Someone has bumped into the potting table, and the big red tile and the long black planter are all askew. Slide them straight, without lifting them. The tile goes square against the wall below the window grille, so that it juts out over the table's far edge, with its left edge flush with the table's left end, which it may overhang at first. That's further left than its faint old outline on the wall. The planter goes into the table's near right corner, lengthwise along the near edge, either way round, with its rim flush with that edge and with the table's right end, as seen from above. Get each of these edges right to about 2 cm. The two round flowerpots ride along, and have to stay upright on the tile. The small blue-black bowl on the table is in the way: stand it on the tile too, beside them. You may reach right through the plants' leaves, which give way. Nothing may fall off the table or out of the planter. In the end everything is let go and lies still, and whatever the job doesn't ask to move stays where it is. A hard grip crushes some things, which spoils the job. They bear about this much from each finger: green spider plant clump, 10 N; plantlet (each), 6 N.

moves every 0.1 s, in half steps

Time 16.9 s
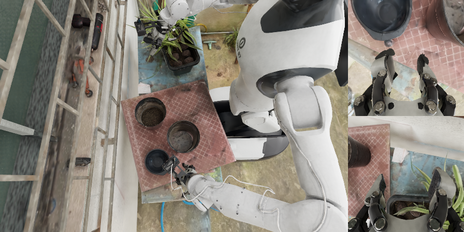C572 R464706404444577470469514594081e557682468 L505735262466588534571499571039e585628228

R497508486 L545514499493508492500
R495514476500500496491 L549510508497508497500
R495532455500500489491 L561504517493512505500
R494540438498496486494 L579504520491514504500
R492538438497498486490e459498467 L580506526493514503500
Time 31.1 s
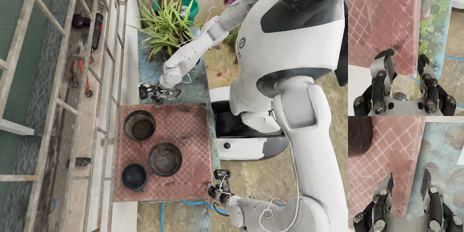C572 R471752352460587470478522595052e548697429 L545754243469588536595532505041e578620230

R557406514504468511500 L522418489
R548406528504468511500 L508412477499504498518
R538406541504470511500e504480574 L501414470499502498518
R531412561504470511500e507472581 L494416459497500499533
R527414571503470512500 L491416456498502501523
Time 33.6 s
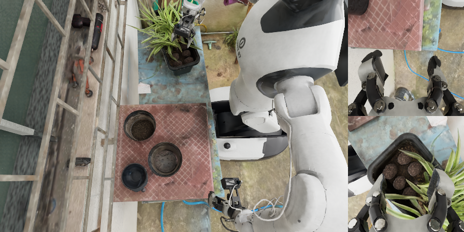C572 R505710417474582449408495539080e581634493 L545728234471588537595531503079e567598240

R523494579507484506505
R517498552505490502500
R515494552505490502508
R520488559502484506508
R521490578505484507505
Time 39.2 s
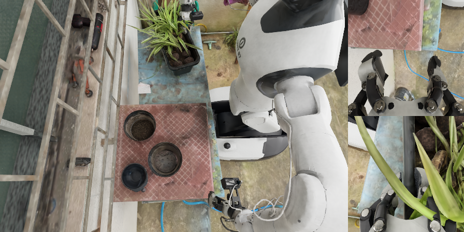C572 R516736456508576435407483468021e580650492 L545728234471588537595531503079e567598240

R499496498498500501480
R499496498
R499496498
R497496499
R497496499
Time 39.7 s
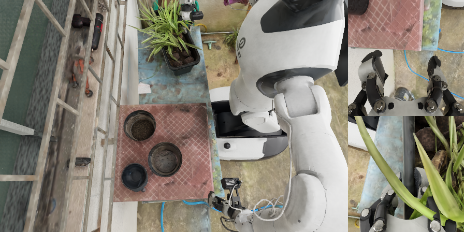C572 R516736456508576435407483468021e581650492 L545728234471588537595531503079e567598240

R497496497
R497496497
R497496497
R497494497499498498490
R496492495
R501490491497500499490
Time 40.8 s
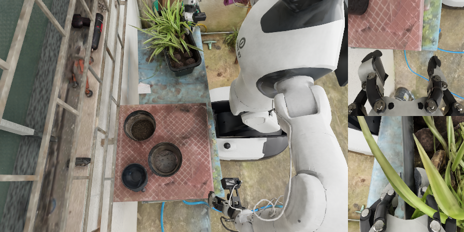C572 R520735453504575434405483475021e579637493 L545728234471588537595531503079e567598240

R553498481499506496490
R555498482500508496490
R553498481500508496490
R550496480501508497490
R533496487
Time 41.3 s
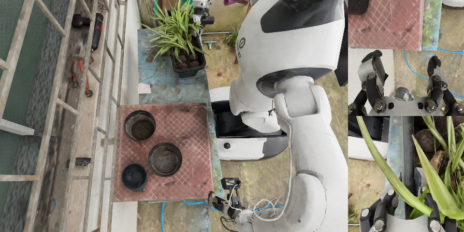C572 R531735449499575434403484483021e576621491 L545728234471588537595531503079e567598240

R530496488499502498490
R525496488499504498490
R529496486
R527498487499502498490
R522498489
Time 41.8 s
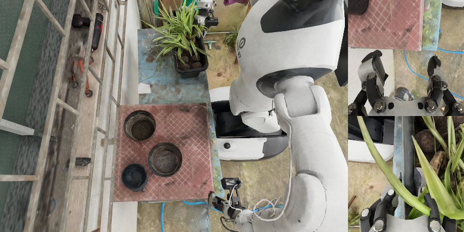C572 R536735447496576435402484488021e576617490 L545728234471588537595531503079e567598240

R520498490497502499490
R520498492
R515498494
R516498491499500498490
R518498491
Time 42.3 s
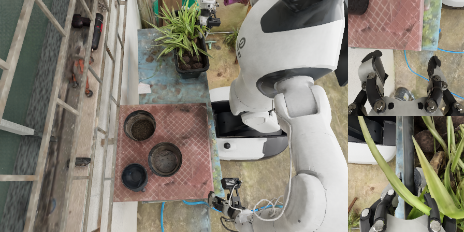C572 R539735446495575434402484490021e576615489 L545728234471588537595531503079e567598240

R518498491499500498490
R512498493
R509498496
R507498497
R506498498
R506498498
R505498496
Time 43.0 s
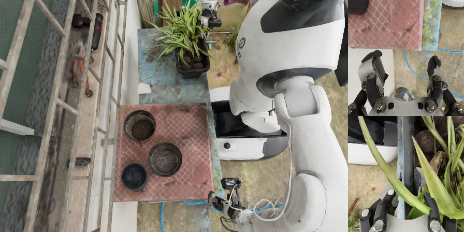C572 R540735445495575434402485491021e576614489 L545728234471588537595531503079e567598240

R505500496
R503500497
hold
hold
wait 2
R498502501
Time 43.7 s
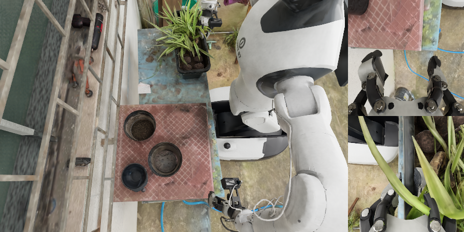C572 R540735445495575434402485490021e576614489 L545728234471588537595531503079e567598240

R497504503
R497504503501500502522
R497504503503500501522
R498504505503500501519
R496506510
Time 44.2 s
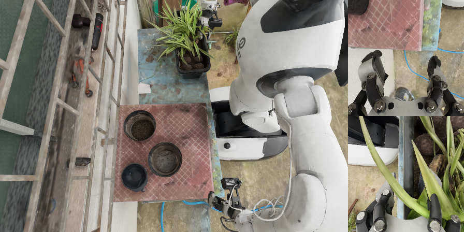C572 R540734444496574433402485489041e576615489 L545728234471588537595531503079e567598240

R496508510
R499506507
R500504504
R501482508503500501500
R502462510504500500500
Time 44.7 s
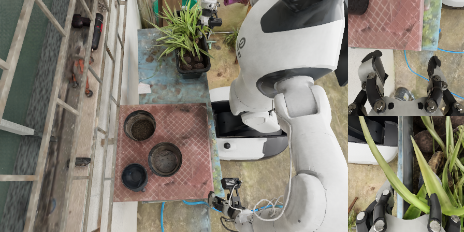C572 R540733445495575435402484489041e576612488 L545728234471588537595531503079e567598240

R500438515507502501500
R497428520508502503500
R495422541510502503518
R492424555509502501518
R490426567510502503528
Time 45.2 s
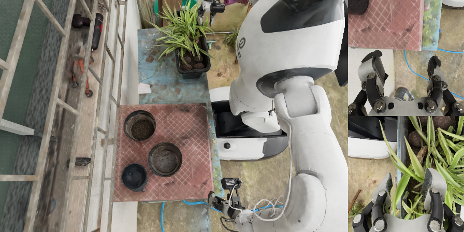C572 R539715454493579439402484489060e578594479 L545728234471588537595531503079e567598240

R488426572510502503518
R489426574510502503527
R487428574510502504518
R493458546508502503511
R497486519
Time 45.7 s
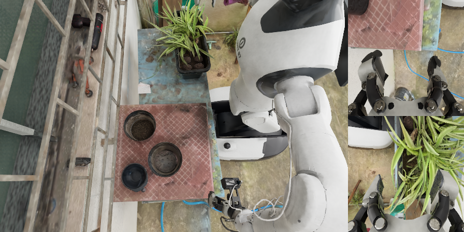C572 R537700468491583444402482489089e581585472 L545728234471588537595531503079e567598240

hold
hold
hold
hold
hold
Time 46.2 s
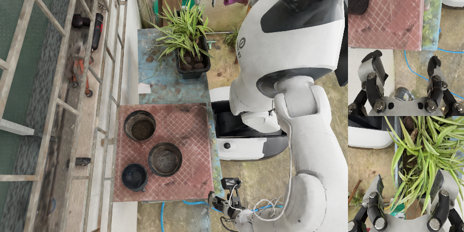C572 R537700468491583444402482490089e582585472 L545728234471588537595531503079e567598240

hold
hold
hold
hold
hold
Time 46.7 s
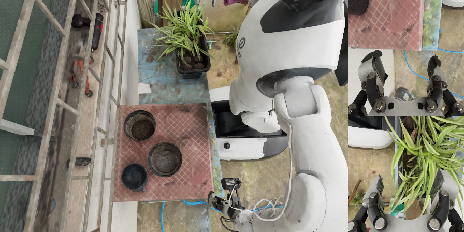C572 R537700468491583445402482490089e582585472 L545728234471588537595531503079e567598240

hold
hold
hold
hold
hold
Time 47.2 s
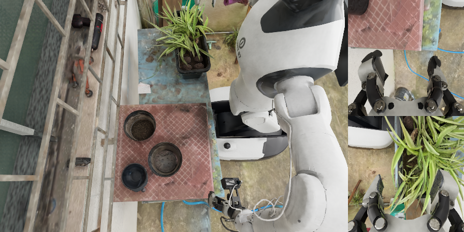C572 R537700468491583445402482490089e582585472 L545728234471588537595531503079e567598240

done
